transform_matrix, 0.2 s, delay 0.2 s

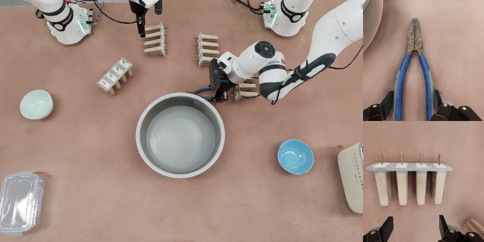R 77 -152 114, 12 -5 -99, 99 5 12, 73. L 351 149 14, 0 -43 -90, -100 -2 1, 65. Camera 830 29 1042, -32 -2 -95, 2 100 -3
right matrix: -0.045 0.991 0.123 0.077 0.997 0.052 -0.054 -0.152 -0.060 0.120 -0.991 0.114; gripper: 0.073
left matrix: 0.022 -1.000 0.004 0.351 -0.903 -0.022 -0.429 0.149 0.429 0.006 -0.903 0.014; gripper: 0.065

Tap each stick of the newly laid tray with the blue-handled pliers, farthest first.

right matrix: -0.045 0.992 0.117 0.077 0.997 0.051 -0.052 -0.150 -0.058 0.114 -0.992 0.113
left matrix: 0.024 -1.000 0.002 0.350 -0.906 -0.023 -0.422 0.153 0.422 0.008 -0.906 0.013; gripper: 0.054
